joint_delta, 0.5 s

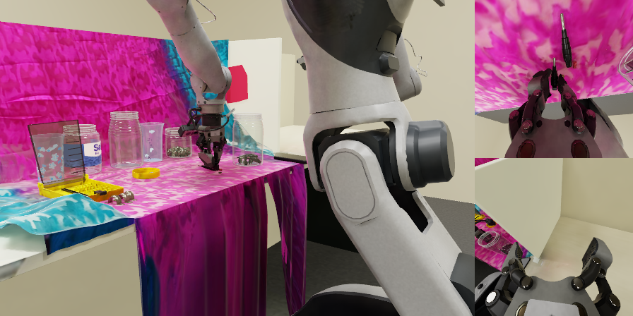R joints -96 -69 149 -117 -13 -47 73, 351 -452 340, 89 37 -28, 37 -93 -3, 121. L joints -4 -73 40 -91 -45 40 -27, 335 96 31, -1 1 -100, -27 -96 -1, 11. Camera -429 1017 274, 58 -79 -19, -81 -59 0

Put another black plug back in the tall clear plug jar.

L390576501304581491573489
